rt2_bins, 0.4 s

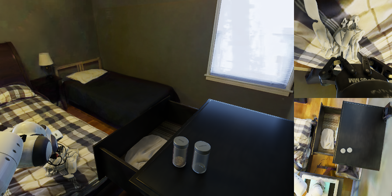R 447 695 -448, 23 36 -90, -65 75 13, 60. Camera 108 -400 438, 71 55 -44, 61 -79 -1

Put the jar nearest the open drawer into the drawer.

0 125 120 163 127 128 116 1
